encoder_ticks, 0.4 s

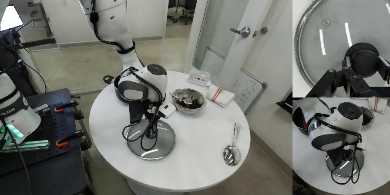R joints -12 42 -6 -124 13 165 -9, 506 -174 48, 0 1 -100, 33 94 1, 45. Camera 259 -576 649, 36 68 -64, 90 -44 3
1915,2523,1981,640,2201,3929,1942,45

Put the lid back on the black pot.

1983,2361,1931,573,2163,3830,1968,5
